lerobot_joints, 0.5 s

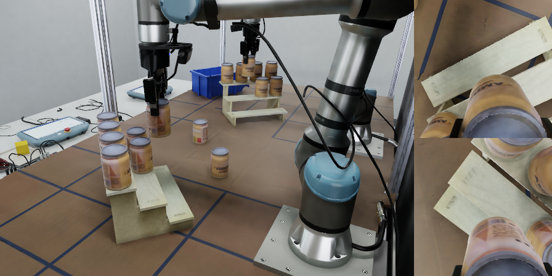R joints 72 -92 97 -96 -90 -10, 503 -397 296, 1 0 -100, -14 -99 0, 64. L joints -70 -82 -102 -85 90 178, 453 394 307, 0 0 -100, -36 93 0, 64. Camera -47 1052 593, 43 -80 -41, -88 -47 0
{"right_j1.pos": 71.8, "right_j2.pos": -91.8, "right_j3.pos": 96.9, "right_j4.pos": -96.3, "right_j5.pos": -89.9, "right_j6.pos": -10.1, "right_grip.pos": 73, "left_j1.pos": -70.0, "left_j2.pos": -81.5, "left_j3.pos": -102.1, "left_j4.pos": -85.3, "left_j5.pos": 90.1, "left_j6.pos": 178.2, "left_grip.pos": 74}

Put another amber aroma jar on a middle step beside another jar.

{"right_j1.pos": 71.3, "right_j2.pos": -90.9, "right_j3.pos": 98.9, "right_j4.pos": -99.0, "right_j5.pos": -89.9, "right_j6.pos": -10.6, "right_grip.pos": 27, "left_j1.pos": -66.6, "left_j2.pos": -82.2, "left_j3.pos": -102.5, "left_j4.pos": -84.1, "left_j5.pos": 89.9, "left_j6.pos": 189.2, "left_grip.pos": 28}
